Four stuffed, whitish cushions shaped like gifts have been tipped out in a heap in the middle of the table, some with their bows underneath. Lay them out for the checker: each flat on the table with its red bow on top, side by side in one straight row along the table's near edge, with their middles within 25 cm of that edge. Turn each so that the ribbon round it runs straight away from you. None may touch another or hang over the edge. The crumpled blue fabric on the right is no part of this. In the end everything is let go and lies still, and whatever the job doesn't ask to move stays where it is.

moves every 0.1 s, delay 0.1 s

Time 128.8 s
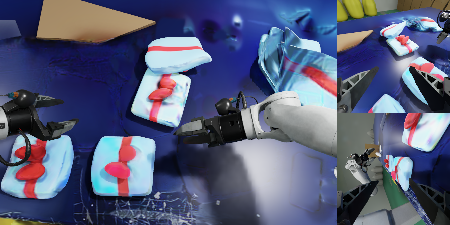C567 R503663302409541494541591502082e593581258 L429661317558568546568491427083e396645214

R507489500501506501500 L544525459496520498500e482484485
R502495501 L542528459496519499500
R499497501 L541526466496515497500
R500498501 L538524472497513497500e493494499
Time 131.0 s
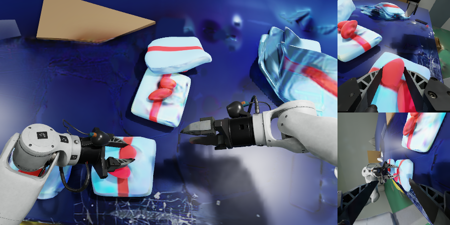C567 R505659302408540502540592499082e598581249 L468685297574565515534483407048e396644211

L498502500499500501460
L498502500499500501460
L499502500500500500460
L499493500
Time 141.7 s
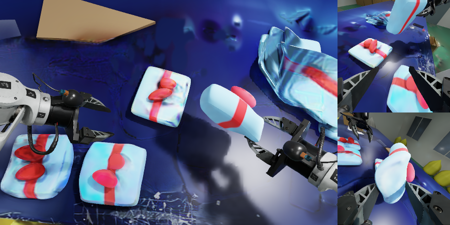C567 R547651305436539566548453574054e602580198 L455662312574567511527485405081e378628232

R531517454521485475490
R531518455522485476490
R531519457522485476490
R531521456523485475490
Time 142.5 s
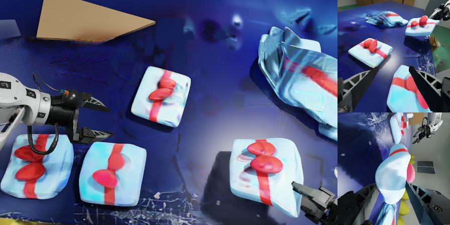C567 R572667271434540564469408525054e597578185 L455662312574567511527485405081e378628232

R507524484505494494490
R503521493502497497490
R500519499
R498510502
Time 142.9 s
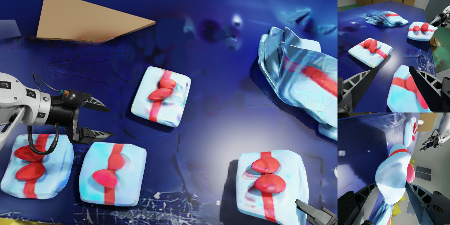C567 R576676264434540563459410515054e599580190 L455662312574567511527485405081e378628232

R498503501
R499500502
R498500503
R498500503
R498500502
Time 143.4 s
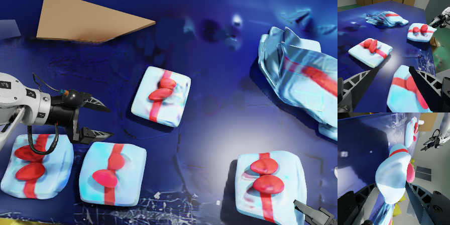C567 R576678264434540563459410515054e600581192 L455662312574567511527485405081e378628232

hold
hold
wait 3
R499499503497501502529
R497497505494502503529
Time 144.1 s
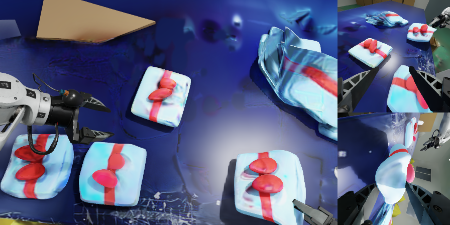C567 R576678265434540563460410515057e600581193 L455662312574567511527485405081e378628232

R498499504492502504522
R503503501489504505504
R509507494492503503500
R512508489496501501500
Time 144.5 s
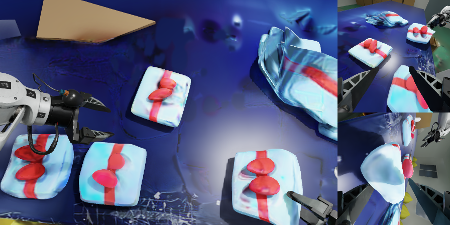C567 R576678267433544561466410527081e601581193 L455662312574567511527485405081e378628232

R511519487
R508527489
R509529488
R511527486
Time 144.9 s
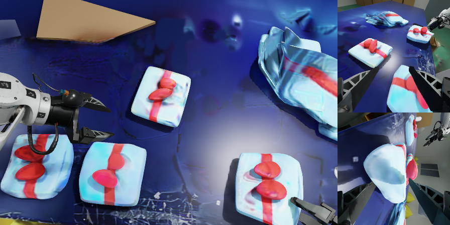C567 R580686263433544560467410529081e603584199 L455662312574567511527485405081e378628232

R512518485
R512510483
R509505488
R503503494
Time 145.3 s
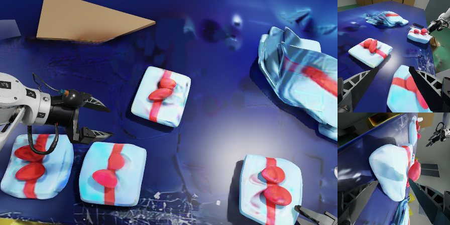C567 R585691259433544560467410530081e604588207 L455662312574567511527485405081e378628232

R500501498
R500501498
hold
R499501498
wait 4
R503491497 L505503508500503501500
R505481495 L509506517499505501500
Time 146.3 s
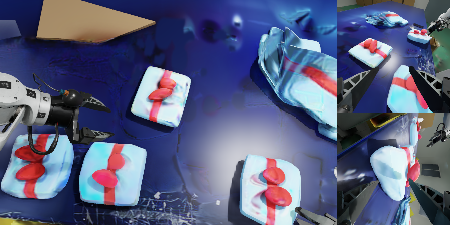C567 R585691257433545559467411531081e604587206 L456663312574567510526485405081e379629234

R510468496501502499500 L517508535500510500472
R511460497501502498500 L523510548500513500472
R512460513501507498500 L528510555500514499484e539494575
R510463529501511499500 L532511557500516499500e549486576
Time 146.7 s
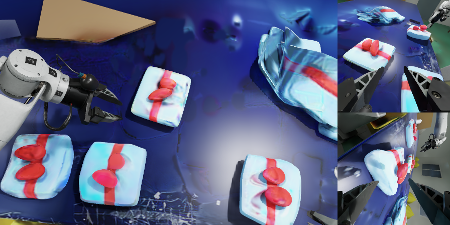C567 R588679256435547560466412532081e600580193 L461669326574568497511483402054e387629253

R506468545501514500500e491483486 L532513549500513499500
R506473553501517499500e494486492 L535513542501511499500
R501478554501517500500 L528512526500507499500
R502481555501517500500 L524508516499504499500
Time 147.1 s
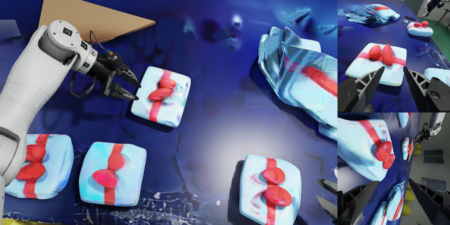C567 R591668275451548573474412540081e597575187 L472677344573567484493483402053e406625277

R501484552502515500500 L512504507e515486514
R500484548502513500500 L506500502e501489507
R498489536502509501500e505500510 L497501501
R497490527502505501500e505500510 L498500501
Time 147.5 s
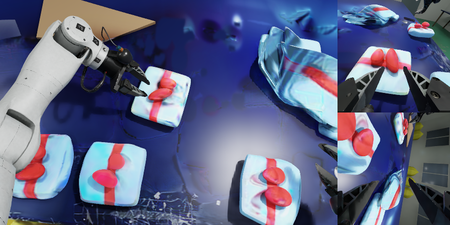C567 R592662295469547583483412543081e597575186 L477678347573566481491482402053e413621283

R498498511
R498498504
R499500502
R499500502
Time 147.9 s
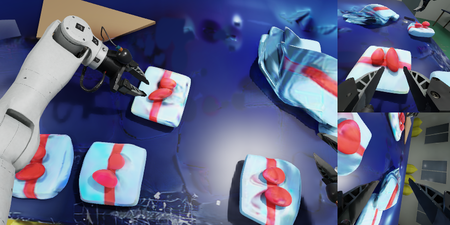C567 R591661300471546584485411543081e598575189 L476678347573566481491482402053e412620283

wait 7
L505506498
L510511496
L516515493
L518517493
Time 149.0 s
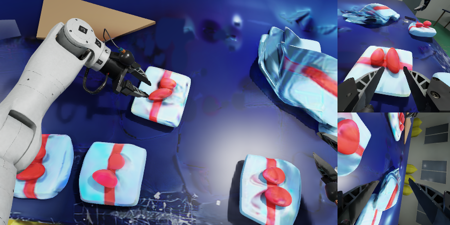C567 R591661300471546584485411543081e598575189 L479680347573566482491483402053e413621283

L517516493
L515514494
L509509496500500500460e501498502
L503504497500500500460e497495502
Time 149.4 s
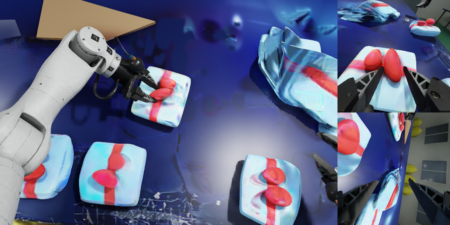C567 R591661300471546584485411543081e598575189 L485686345573566482491483402047e417623283

L496502499500501501460
L497502500500500500461
L499502500500500500462
L500502499500500500462
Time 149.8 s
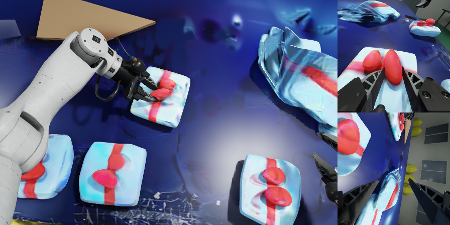C567 R591661300471546584485411543081e598575189 L485686345573566482491483402039e416622284

L500493499
L500484499
L499479501e488489502
L500478502e488487503
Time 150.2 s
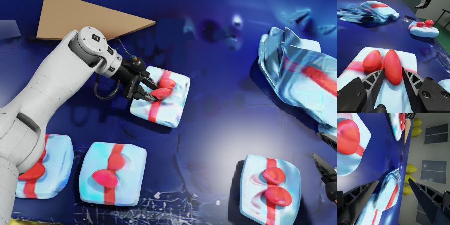C567 R591661300471546584485411543081e598575189 L486683344573566481491482402039e414622283

L498488502
L499495502
L500498501
L500498501
